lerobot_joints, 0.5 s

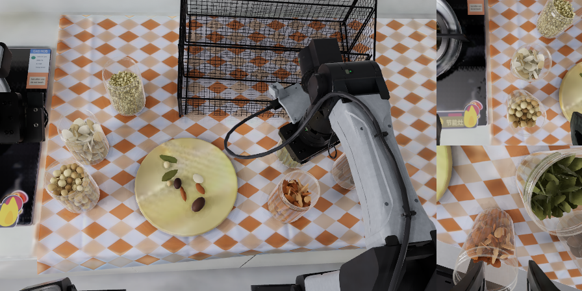R joints 5 89 84 -85 1 -23, 265 -208 181, 1 -2 -100, 47 -88 2, 34. L joints 12 77 97 -84 6 10, 275 270 298, 44 -2 -90, 0 -100 2, 98. Camera -2 6 878, 37 -8 -93, -3 -100 7
{"right_j1.pos": 5.4, "right_j2.pos": 88.9, "right_j3.pos": 84.2, "right_j4.pos": -85.0, "right_j5.pos": 0.8, "right_j6.pos": -22.6, "right_grip.pos": 34, "left_j1.pos": 11.9, "left_j2.pos": 77.4, "left_j3.pos": 97.2, "left_j4.pos": -84.2, "left_j5.pos": 6.2, "left_j6.pos": 10.2, "left_grip.pos": 100}

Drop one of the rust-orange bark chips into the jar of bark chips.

{"right_j1.pos": 34.3, "right_j2.pos": 96.0, "right_j3.pos": 79.0, "right_j4.pos": -73.7, "right_j5.pos": -0.5, "right_j6.pos": 14.0, "right_grip.pos": 33, "left_j1.pos": 11.9, "left_j2.pos": 77.4, "left_j3.pos": 97.2, "left_j4.pos": -84.2, "left_j5.pos": 6.2, "left_j6.pos": 10.2, "left_grip.pos": 100}
